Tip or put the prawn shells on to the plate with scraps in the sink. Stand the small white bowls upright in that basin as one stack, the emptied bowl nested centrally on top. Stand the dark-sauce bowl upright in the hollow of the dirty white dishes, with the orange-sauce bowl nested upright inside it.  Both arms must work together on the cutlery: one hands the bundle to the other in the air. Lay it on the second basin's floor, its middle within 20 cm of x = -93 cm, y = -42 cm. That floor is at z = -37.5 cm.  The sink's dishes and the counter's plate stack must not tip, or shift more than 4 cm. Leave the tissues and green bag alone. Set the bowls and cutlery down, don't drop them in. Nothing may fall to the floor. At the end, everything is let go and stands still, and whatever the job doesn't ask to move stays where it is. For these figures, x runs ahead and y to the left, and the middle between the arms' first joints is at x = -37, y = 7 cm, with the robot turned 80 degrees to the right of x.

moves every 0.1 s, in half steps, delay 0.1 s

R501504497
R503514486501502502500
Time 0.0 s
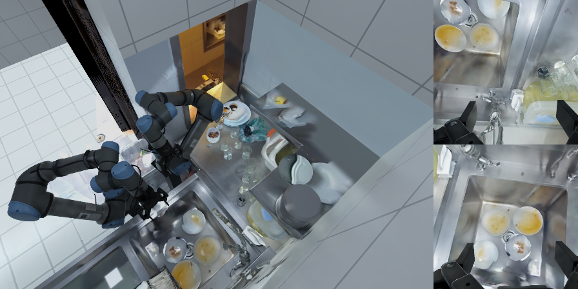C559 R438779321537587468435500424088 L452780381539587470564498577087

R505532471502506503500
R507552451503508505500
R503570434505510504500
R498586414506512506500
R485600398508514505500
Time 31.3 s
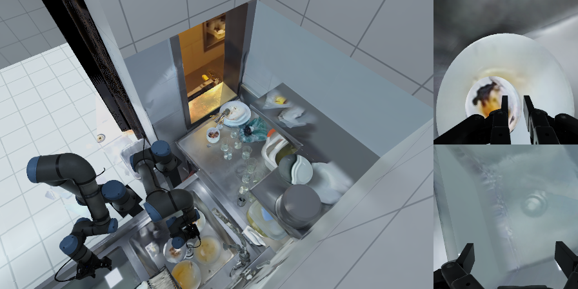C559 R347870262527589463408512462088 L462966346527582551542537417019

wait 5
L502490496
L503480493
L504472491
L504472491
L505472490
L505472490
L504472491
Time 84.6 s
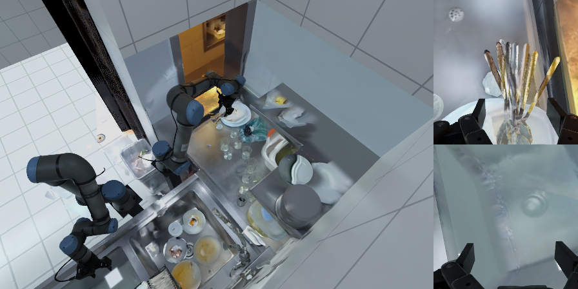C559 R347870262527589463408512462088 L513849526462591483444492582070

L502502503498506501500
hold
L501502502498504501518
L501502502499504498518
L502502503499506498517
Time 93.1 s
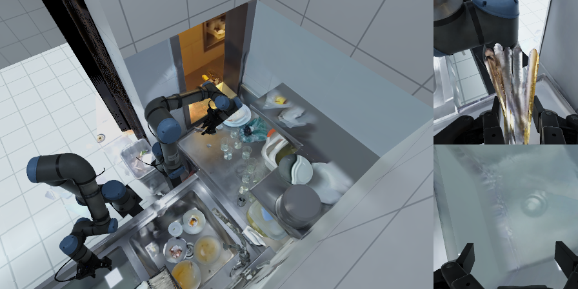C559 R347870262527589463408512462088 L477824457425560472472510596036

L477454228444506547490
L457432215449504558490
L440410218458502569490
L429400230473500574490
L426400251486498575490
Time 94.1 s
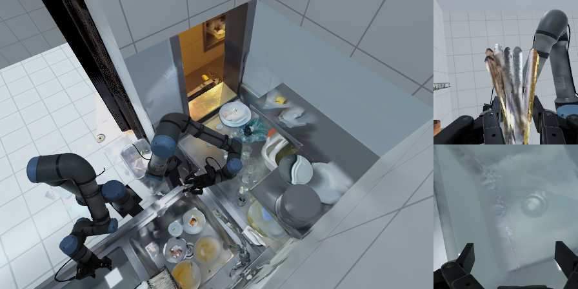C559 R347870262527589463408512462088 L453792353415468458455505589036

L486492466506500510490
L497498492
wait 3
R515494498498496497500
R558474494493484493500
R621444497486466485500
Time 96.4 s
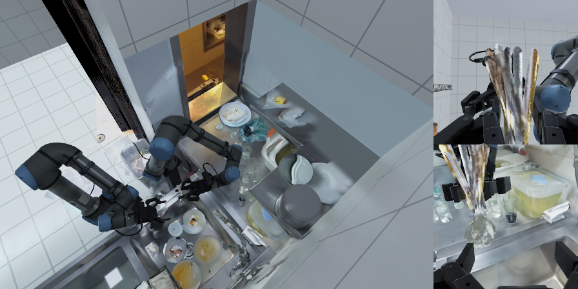C559 R443799339585537537539502408088 L451791349416466457454500589036

R500478545497486492500
R499494510
hold
hold
hold
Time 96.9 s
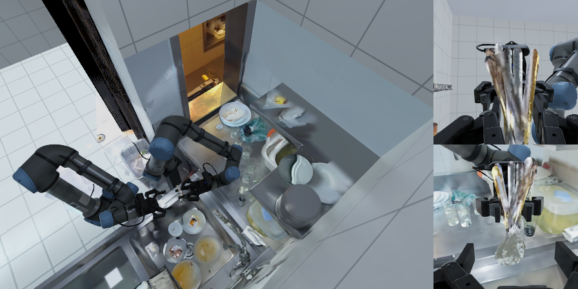C559 R443797345584534542545500411088 L451791349416466457454500589036

R510504505
R521508510
R520508509
R517508508501498502492
R517506508500498500492
R520506509500498500492
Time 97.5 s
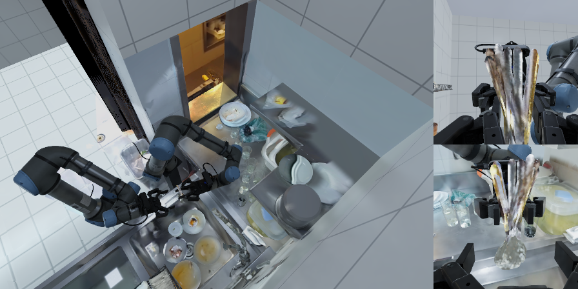C559 R447798347583535543546500411080 L451791349416466457454500589036

R519506507500500500495
R517506508500500500495
R518506510500500500495
R513504506
R512506504
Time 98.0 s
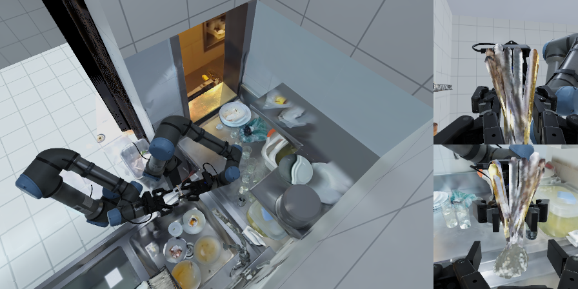C559 R451799348583534543546500411075 L451791349416466457454500589036

R512504504
R513504506
R513502506
R510502505
R510502505500500500492
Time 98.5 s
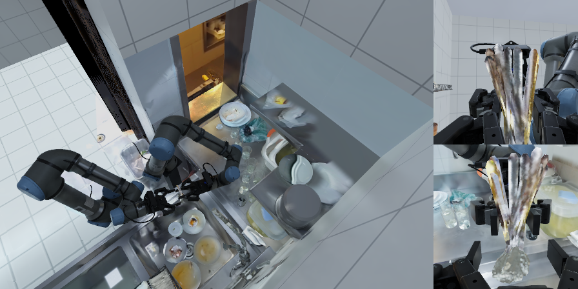C559 R453800350583535543546500411075 L451791349416466457454500589036

R509502504500500500492
R509502504500500500492
R507502503
R507502503
R507502503
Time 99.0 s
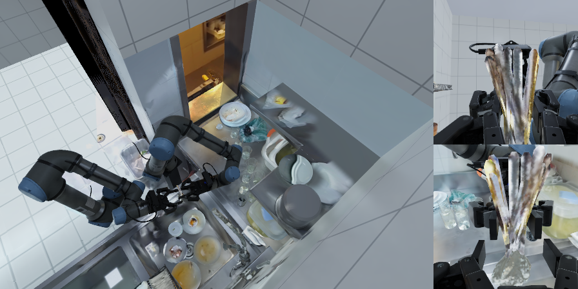C559 R455801350583534543546500411066 L451791349416466457454500589036

R507502503
R505500504
R506500501
R506502501
R506502501
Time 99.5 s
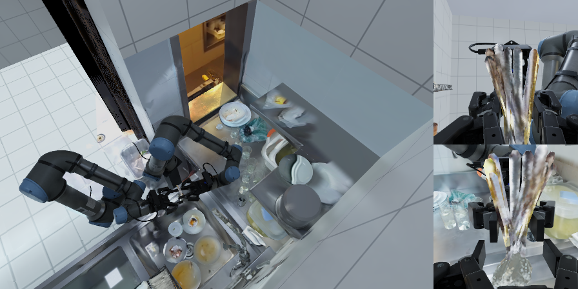C559 R456801351583535543546500411066 L451791349416466457454500589036

R505502504
R505502504
R507502503
R506502501
R506502501
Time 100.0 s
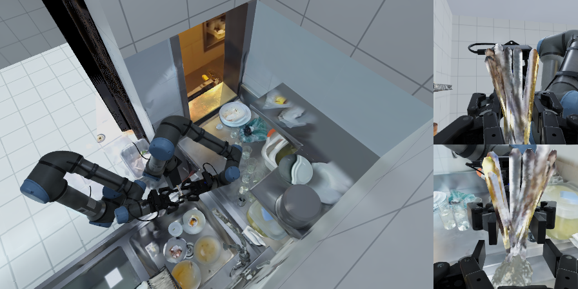C559 R457802351583535543546500411066 L451791349416466457454500589036

hold
hold
R501498502500500500460
R501498502500500500460
R500498500500500500460
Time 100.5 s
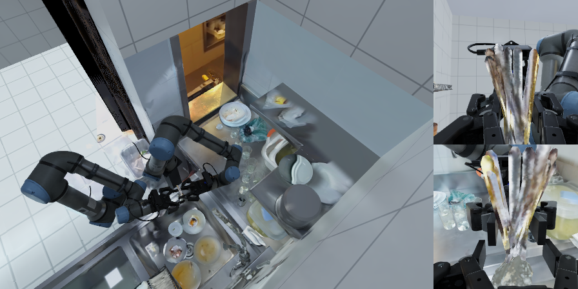C559 R457802352583535543546500411049 L451791349416466457454500589036

R500500500500500500460
R500500500500500500467
R500500500500500500467
R500500500500500500467
hold
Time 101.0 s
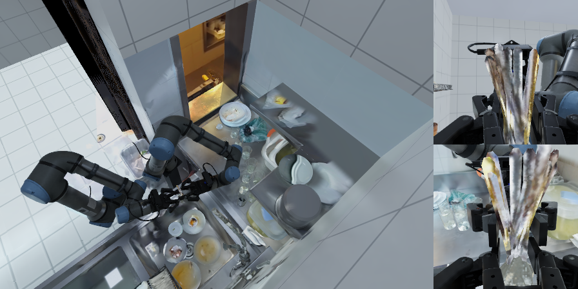C559 R457802352583535543546500411033 L451791349416466457454500589036

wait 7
L500500500500502500526
L500500500500502500526
L500500500500500500526
R500500500500500500469 L502502499501498502518
R500500500500500500469 L502502499500500500505
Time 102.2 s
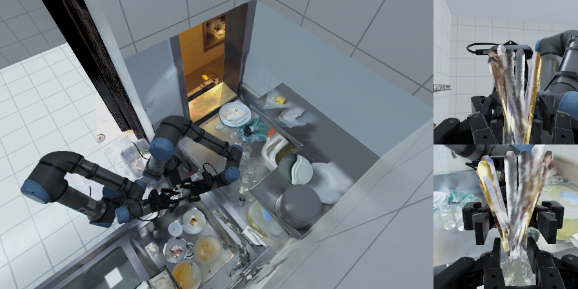C559 R457802352583535543546500411032 L451791349416466457455500589062

R500500500500500500469
hold
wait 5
L508500505
L514500508
L518498510
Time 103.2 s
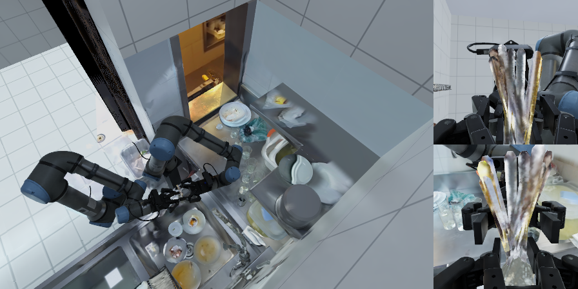C559 R457802352583535543546500411032 L452792349416466458455500589062

L517496508
L514494508
L514494508
L513496506
L514488508
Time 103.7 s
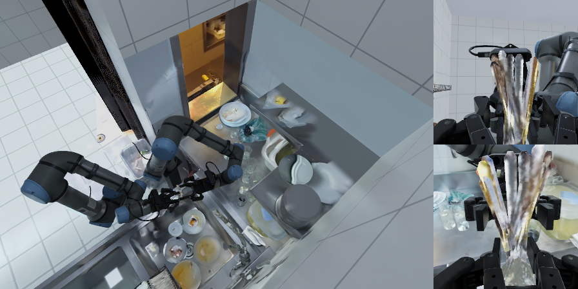C559 R457802352583535543546500411032 L455791351416466458455500589062

L514480508
L514472508
L513472506
L508480505
L504490502
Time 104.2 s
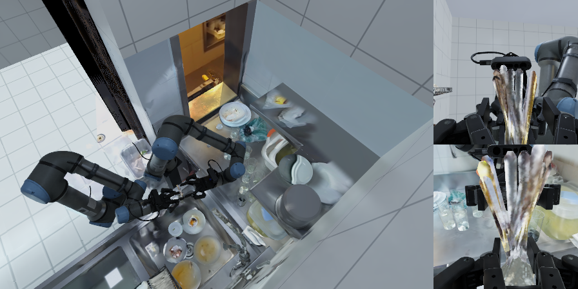C559 R457802352583535543546500411032 L458786352416466458455500589062

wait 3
R497502492500502500490
R485508469503508501490
R466514439505516504490
R445522409508524509490
R426526391510532512490
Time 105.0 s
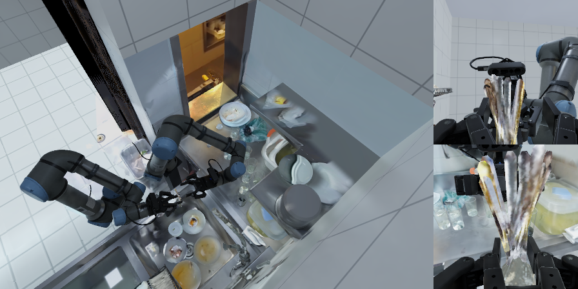C559 R452804343586536537538503408032 L458786352416466458455500589062

R406532377514538510490
R389532376515542509490
R373534382518544510490
R365532396520546509490
R360530409522546505490
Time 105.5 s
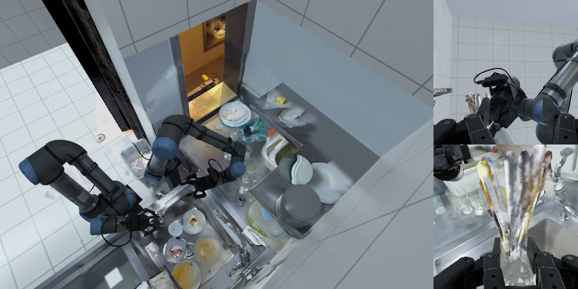C559 R427811316591540513506517402032 L458786352416466458455500589062

R364526427522544501490
R372522444519542500490
R387520460518538498490
R405514473515532498490
R428510484511524495490
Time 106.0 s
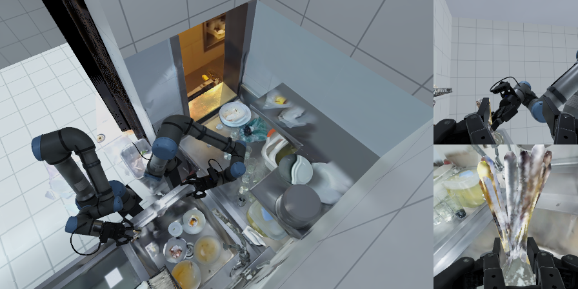C559 R400816303591540490475532409032 L458786352416466458455500589062

R457506492505516497490
R482504497502508499490
R496502500
hold
hold
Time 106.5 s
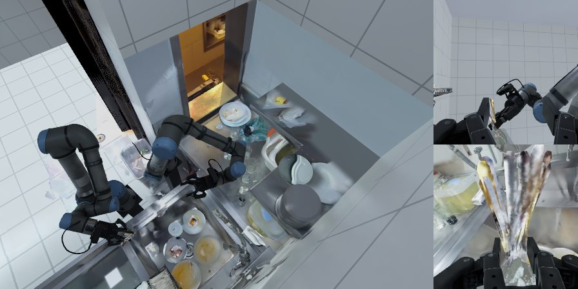C559 R395817302591539484469535411032 L458786352416466458455500589062

hold
R500502493503500501490
R499508477509504504490
R498516449520512506490
R496528419530520510490
R494544393538526511490
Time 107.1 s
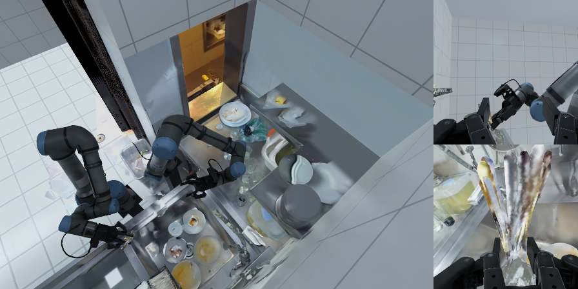C559 R394820295588544483463542417032 L458786352416466458455500589062

R491562373547530515490
R486582358554536518490
R480602345561542521490
R472626340562546523490
R465648340565550525490
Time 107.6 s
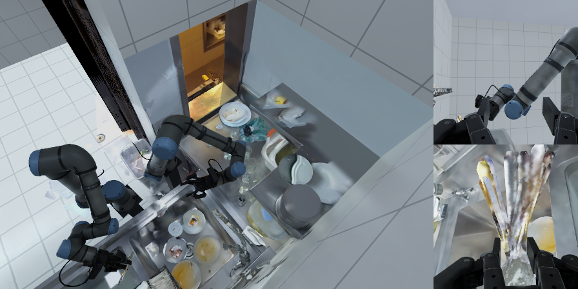C559 R391839263575563482436563455032 L458786352416466458455500589062

R457672345565552528490
R449690355566556529490
R439710370562556531490
R432720389561556533490
R426728409556554533490
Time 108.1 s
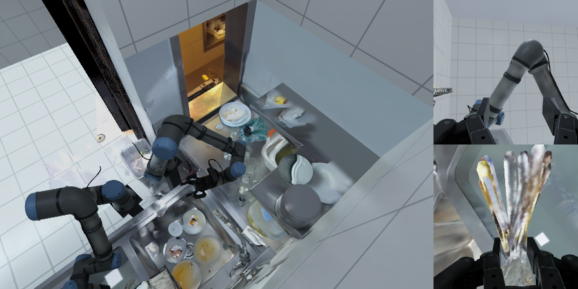C559 R379882231552585492416552517032 L458786352416466458455500589062

R421730432553554535490
R421728453549552536490
R422718471544548536490
R424702489537542533490
R430682502532536532490
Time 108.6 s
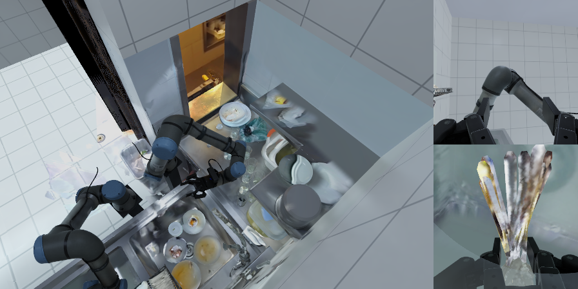C559 R362932220527596511423514563032 L458786352416466458455500589062

R438656511527530528490
R450628515521524522490
R462594515515518516490
R474558512509512511490
R487526506503506505490
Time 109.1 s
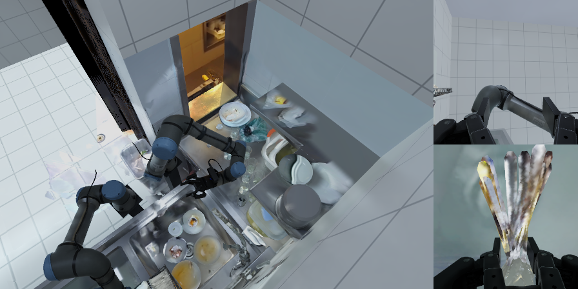C559 R352959223514597522435492576032 L458786352416466458455500589062

R495508503
hold
hold
hold
R500512500
R500524500
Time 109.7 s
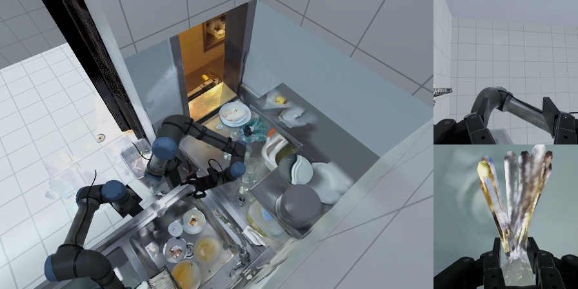C559 R351960223513597522436491576032 L458786352416466458455500589062

R500534500
R500534500
R500532500
R499530498
R499520498
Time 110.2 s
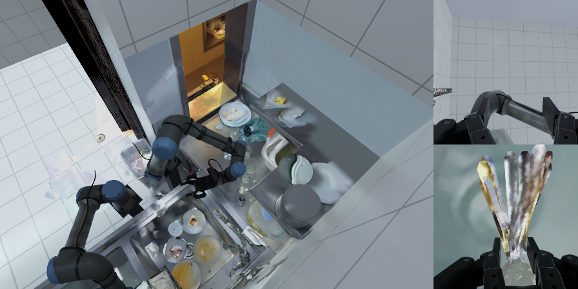C559 R351967223513597522436491576032 L458786352416466458455500589062

R499516498
R500512500
R500516500
R500516500
R502512499500500500525
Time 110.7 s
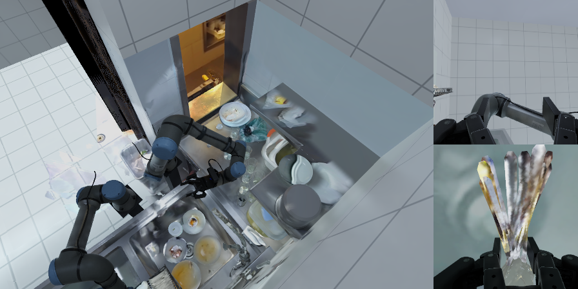C559 R351970223513597522436491576032 L458786352416466458455500589062

R502506499500500500525
R502500499500500500525
R500500500500500500517
hold
hold
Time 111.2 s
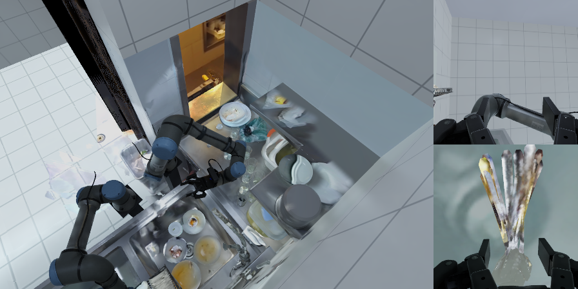C559 R351971223513597522436491577056 L458786352416466458455500589062

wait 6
R500488500
R500476500
R500466500
R501464497
R501476497
R501474497
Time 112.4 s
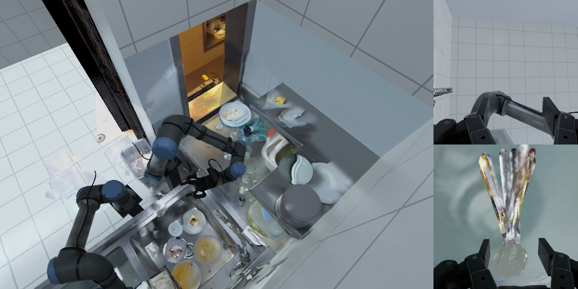C559 R351965223513597522436491577056 L458786352416466458455500589062

R500474500
R501476497
R501488497
R501496497
hold
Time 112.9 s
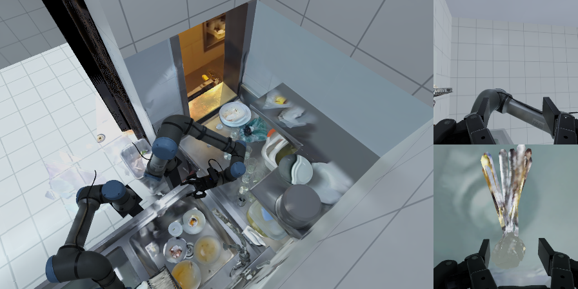C559 R351962223513597522436491577056 L458786352416466458455500589062

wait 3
R501484497
R504442488
R507378477
R509318473
R510274482
R509248499
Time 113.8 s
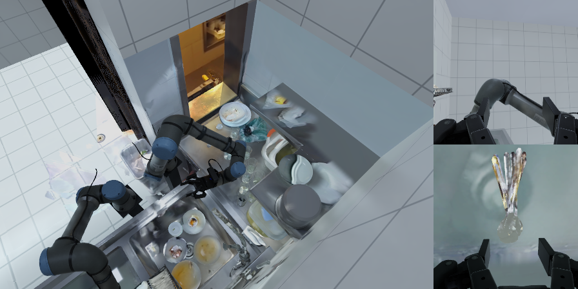C559 R352934219513597522436491576056 L458786352416466458455500589062

R506236520
R501244542
R499266558
R496302564
R495352560
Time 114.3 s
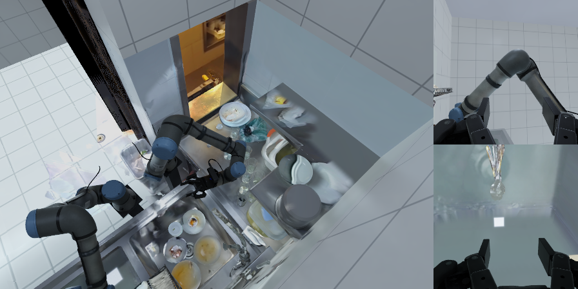C559 R352879228513597522436491577056 L458786352416466458455500589062

R498408542
R500460519
R500490504
hold
hold
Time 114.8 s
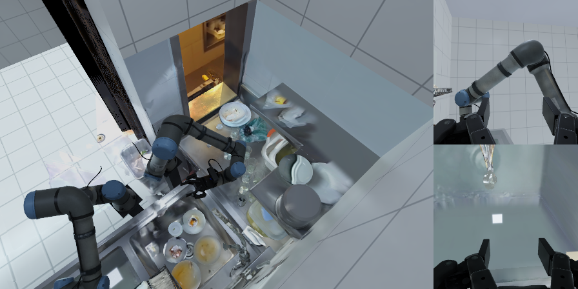C559 R352867234513597522436491577056 L458786352416466458455500589062

hold
hold
hold
hold
hold
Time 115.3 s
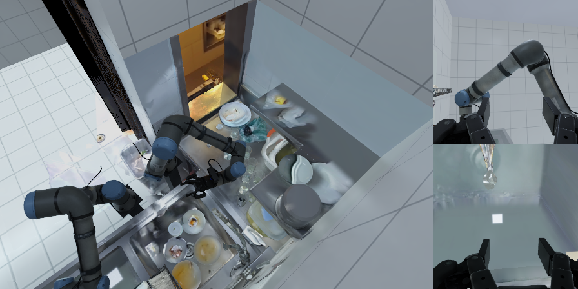C559 R352867234513597522436491577056 L458786352416466458455500589062

hold
hold
hold
hold
hold
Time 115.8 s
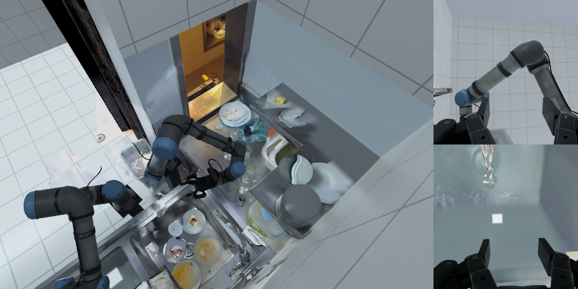C559 R352867234513597522436491577056 L458786352416466458455500589062

done
